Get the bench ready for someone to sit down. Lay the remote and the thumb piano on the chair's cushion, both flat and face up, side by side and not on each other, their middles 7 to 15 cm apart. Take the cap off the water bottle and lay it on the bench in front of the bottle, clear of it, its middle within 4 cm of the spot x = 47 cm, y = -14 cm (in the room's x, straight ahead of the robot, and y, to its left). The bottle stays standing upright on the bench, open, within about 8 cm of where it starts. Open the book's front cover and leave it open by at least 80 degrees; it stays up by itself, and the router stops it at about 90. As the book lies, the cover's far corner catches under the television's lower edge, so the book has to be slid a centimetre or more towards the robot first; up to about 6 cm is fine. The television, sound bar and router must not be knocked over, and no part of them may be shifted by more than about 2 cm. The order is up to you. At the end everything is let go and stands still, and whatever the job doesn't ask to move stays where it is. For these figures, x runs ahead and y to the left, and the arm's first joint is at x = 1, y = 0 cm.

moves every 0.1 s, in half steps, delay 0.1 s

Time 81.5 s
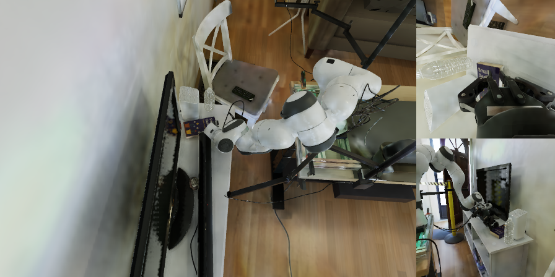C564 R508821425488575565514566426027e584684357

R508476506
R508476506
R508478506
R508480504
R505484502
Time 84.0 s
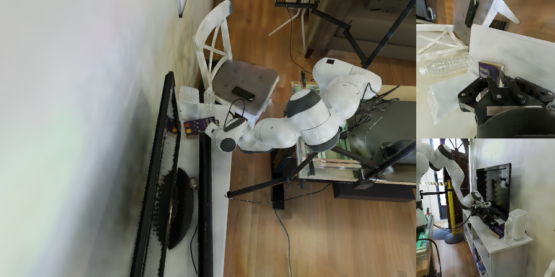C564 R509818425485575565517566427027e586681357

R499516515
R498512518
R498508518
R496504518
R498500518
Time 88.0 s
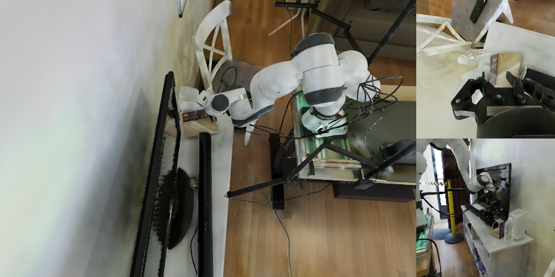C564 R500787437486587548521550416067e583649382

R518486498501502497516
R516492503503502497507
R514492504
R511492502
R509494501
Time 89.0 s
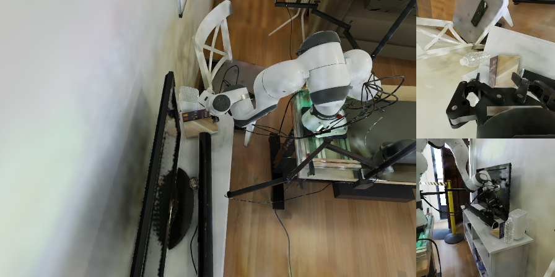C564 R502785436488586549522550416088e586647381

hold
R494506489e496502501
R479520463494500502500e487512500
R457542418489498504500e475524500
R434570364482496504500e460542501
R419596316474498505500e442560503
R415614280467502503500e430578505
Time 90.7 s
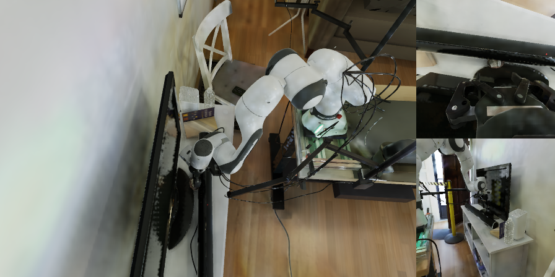C564 R481804348484599501513503401088e570664386

R496544489492508494500
R501542491494506494500
R504540492494506494500
R505540490494506494500
R504536492494506496500
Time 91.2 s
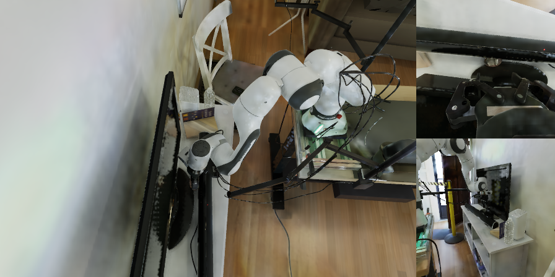C564 R480805346485599499511500401088e569667387

R501526496
R497512497
R497500497
R497494497
R500492500
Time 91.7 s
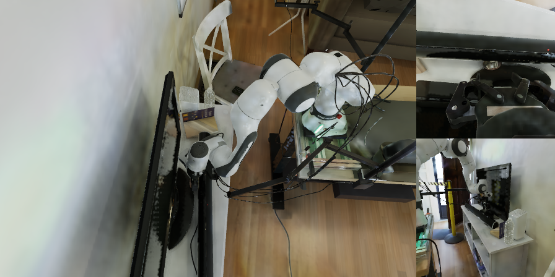C564 R480810346487599497508498400088e567670387

R503494501
R503496503
R503496503
R503496503
R503496503
R503496503
R503496503
R505496502
R505496502
R505498502
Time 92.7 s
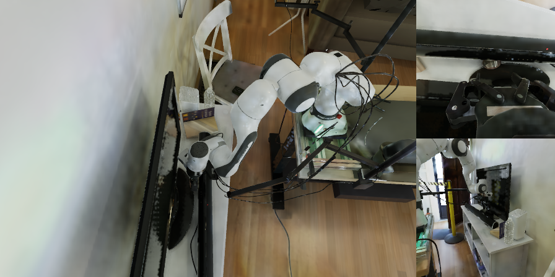C564 R480810345486599497509498400088e567670387

R503498503
hold
hold
hold
hold
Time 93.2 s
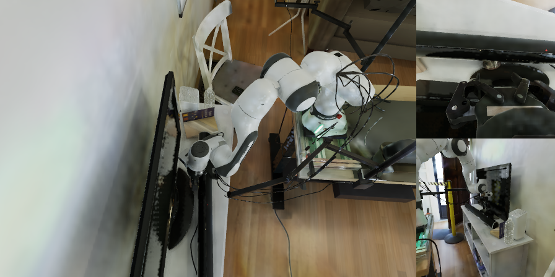C564 R480809346486599497509498400088e567669388

hold
R500510506494504487500
R504518511487508475500
R503544509488508477500
R493568505492504484500
R489592491495502491500
R490608478498500494500
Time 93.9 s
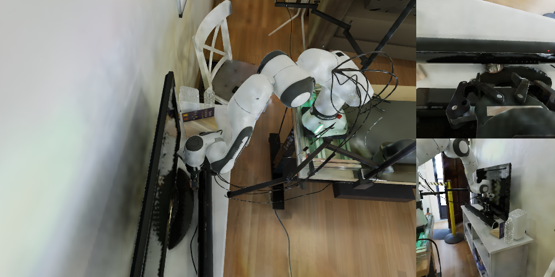C564 R482813349495600493505493400088e564672392

R488604472
R483594474
R479578477
R478564478
R478546480
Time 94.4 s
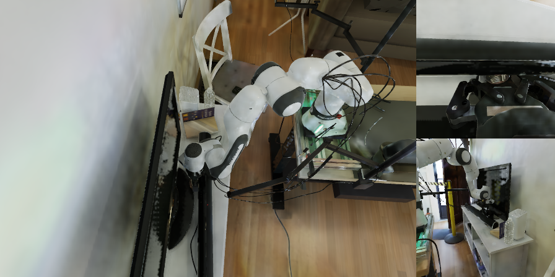C564 R483827348498600493505493400088e561683391

R481530481
R482520485
R485516486
R487516488498502501460
R490516489498502501460
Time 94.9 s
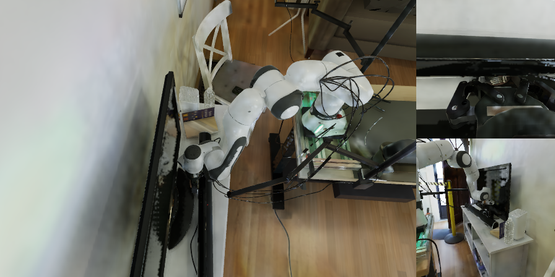C564 R481830347497600492505492400087e561687390

R492516490500502500460
R494512494500502500460
R496512495500502500460
R496512495500502500460
R496512495500502500460
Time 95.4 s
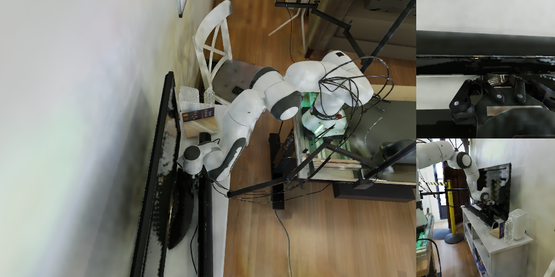C564 R481830346497600492505492400072e561688390

R499512496
R499512498
R502512499
R504512499
R498504501501502504490
R494496500501502508490
R485484501501502515490
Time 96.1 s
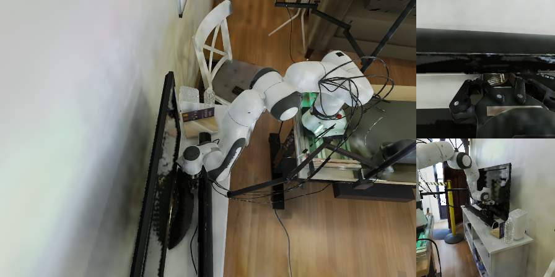C564 R480830346496600491505492400072e561689390

R480472503503502520490
R484460510505502520490
R490446514504502518490
R500426517505502513490
R507404521505502507490
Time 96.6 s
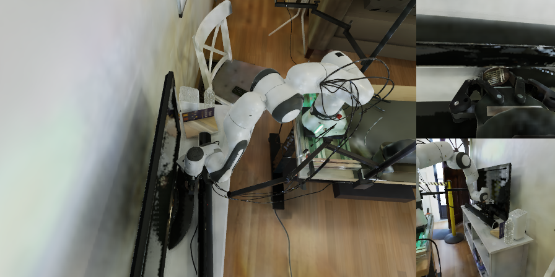C564 R475828343486599490506491401072e562688388

R521384524505502502490
R535370528506502500490
R557370535508502499490
R578376541508502497490
R578398543508502497490
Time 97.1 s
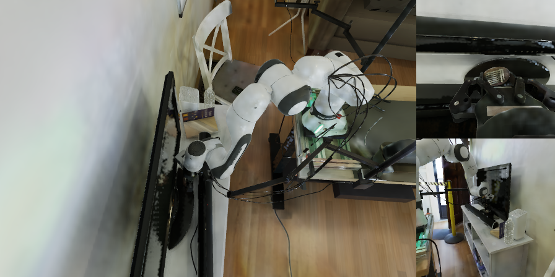C564 R474813343483598489507490401072e564676389

R573418545508502497490
R556442540508502497490
R542460536506502500490
R532470531506502500490
R526474527
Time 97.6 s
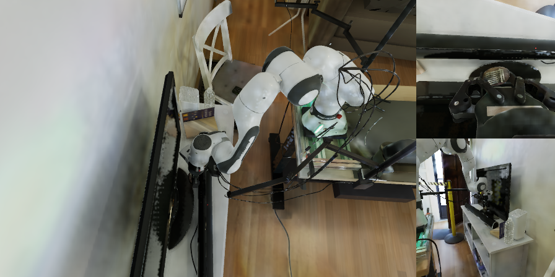C564 R481804345485598490506491401072e568665390

R521474524
R521474523
R519476519
R520482514
R518492511
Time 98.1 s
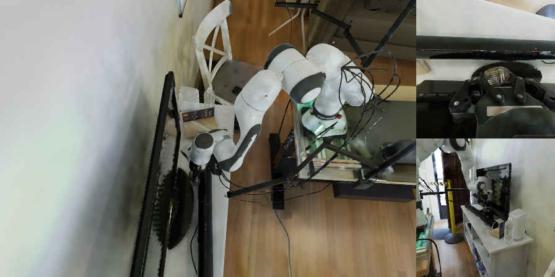C564 R482802347484598492506493400072e569662391

R513502506
R505506502
R500508500
R495506498
R492504496
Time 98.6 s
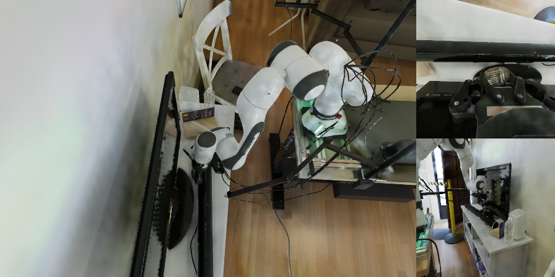C564 R485800349484599493505494400072e571659391

R492504496
R492504496
R492504496
R492504496
R492504496
R495506498
R497506499
R497506499
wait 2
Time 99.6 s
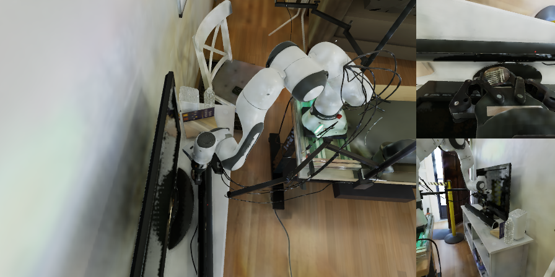C564 R484801348484598493505494400072e570660391

hold
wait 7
R515498526499498498490
R528500552501496497490
R542500579501492497490
R551494592501490497490
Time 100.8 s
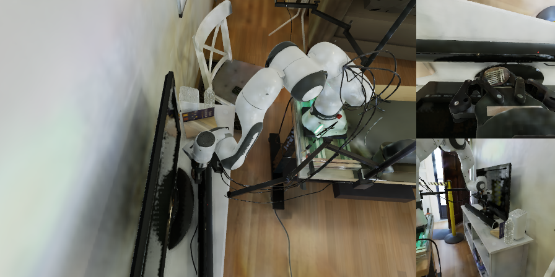C564 R485803351485599493506494400072e570660392

R557488597499490498490
R552480571499492498490
R555478566497490497490
R557478567499490496490
R560480576499488496490
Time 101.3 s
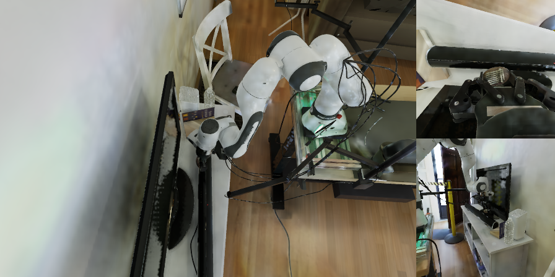C564 R491804367487599494510496401072e570656399

R552480565497490499490
R553482566497490499490
R554482570497490499490
R558482577499490498490
R549480561498492501490
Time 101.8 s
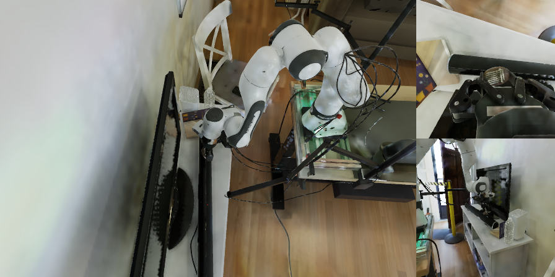C564 R498804381490599494515496401072e571652407

R550480565498492501490
R551480567498490501490
R556480576499488498490
R547480562500490500490
R548480564500490500490
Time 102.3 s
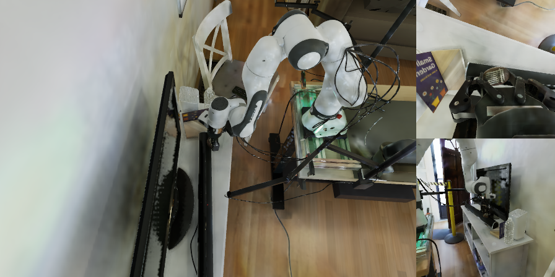C564 R505804395492600495519496402072e573648415

R548480566498490501490
R553480573498490501490
R544480561498492501490
R546480565500492500490
R546480567500490500490
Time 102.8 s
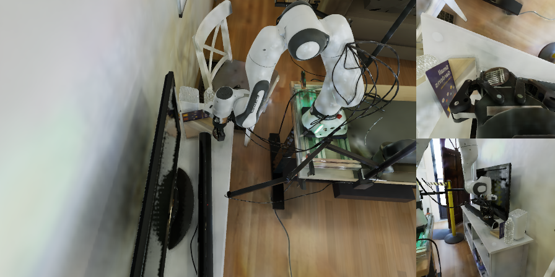C564 R512805408495600495523496403072e575646422

R550480572500490500490
R542480560498490501490
R543480563498490501490
R544482565499490503490
R549482574501490502490
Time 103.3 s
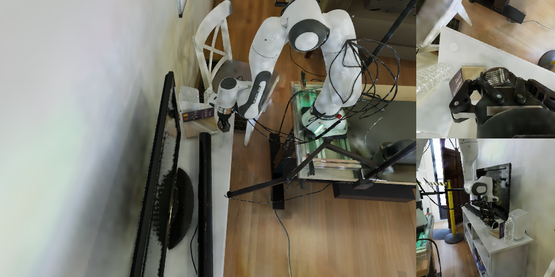C564 R519805421497600495528496404072e578644430

R541482558501492502490
R541484562500492500490
R542486566500490500490
R545488575500490500490
R540486560501490502490
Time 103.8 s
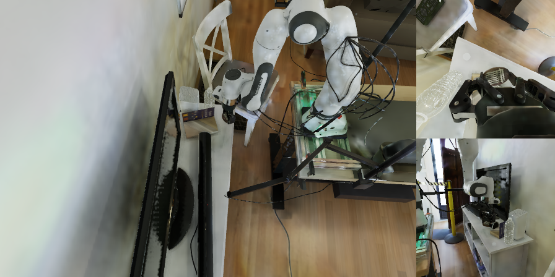C564 R526805435499600496532496405072e581643437

R541490562501490502490
R539492565501490502490
R543494574502490499490
R536494562503492501490
R538498567502492499490
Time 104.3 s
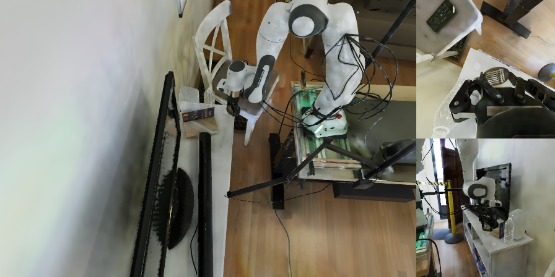C564 R533806448501600496536496407072e584643444

R539504569502490499490
R541508577502488499490
R537510563500490500490
R537516565500490500490
R534520569501490497490
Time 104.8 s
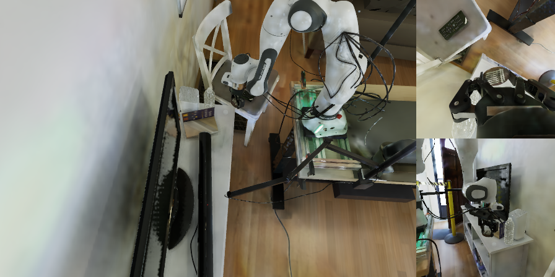C564 R539808461502600497541497409072e587643450

R536526579501488497490
R525522565502490499490
R524526568502490499490
R525530572502490499490
R527534579502488499490
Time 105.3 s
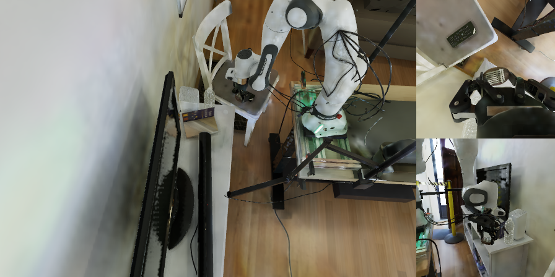C564 R546811473505600498545496411072e588646456

R523530566500490500490
R524532570500490500490
R525534572500490500490
R527538579502490499490
R521532567502490499490
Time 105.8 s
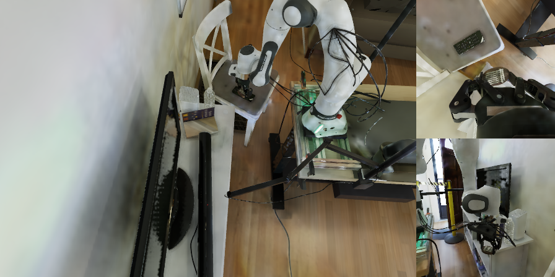C564 R552817486506600499550496413072e589651463

R524536568501490497490
R522538571501490497490
R527540579501488497490
R524534568501490497490
R527534571501490497490
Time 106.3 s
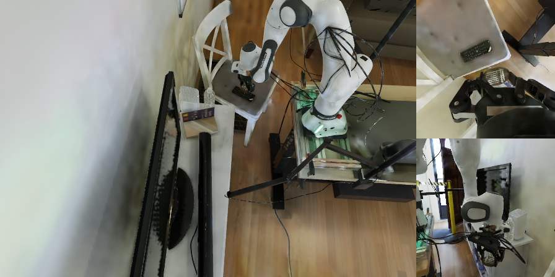C564 R557823499508600501554496416072e590657470

R529536572501490497490
R532540580501488496490
R525534565501490497490
R525538567501490497490
R526542569501490497490
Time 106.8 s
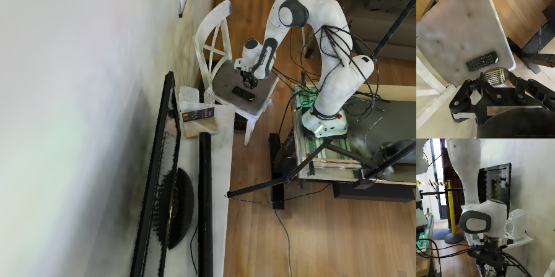C564 R563828512510600502558496419072e593663477

R529546577501488496490
R523540566501490496490
R523546566501490497490
R521554567501490497490
R524562570501490497490
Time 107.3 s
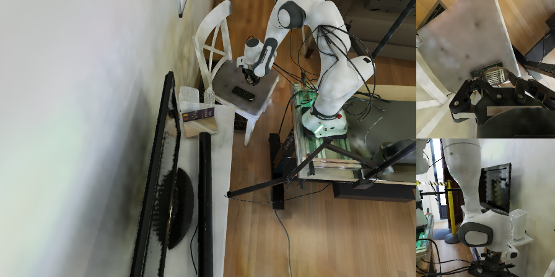C564 R569835524512599504563496422072e595671482

R518554557499492498490
R516566554499492498490
R513574550499492498490
R509586552499492498490
R506574540500494500490
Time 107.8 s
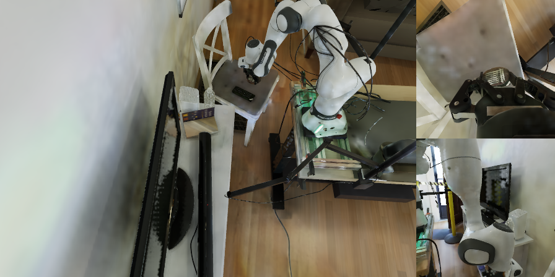C564 R573845533514599505566495425072e597682487

R502576537500494500490
R502572531
R500566530500494500490
R500554525
R498548520
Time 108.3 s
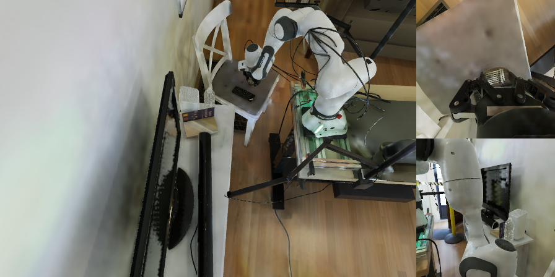C564 R575857539514599506568494427072e598694490

R498542513
R497536510
R496532506
R498528505
R497522503
